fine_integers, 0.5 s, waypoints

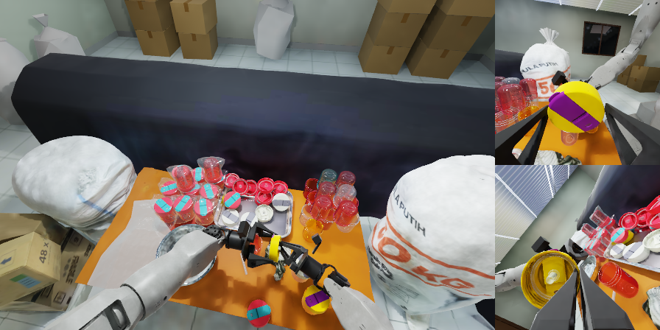R 455 -47 210, 59 80 12, 53 -27 -80, 4. L 435 -18 236, -25 -96 14, -96 26 7, 89. Base. Camera 158 60 965, 66 1 -75, 0 -100 0
45548,-4726,20966,-15381,32,-10168,414,43490,-1812,23618,9670,-11607,10190,8887,0,0,0

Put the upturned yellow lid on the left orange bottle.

45528,-4727,20981,-15396,19,-10166,0,43473,-2213,23720,9674,-11591,10214,4892,-2,0,1
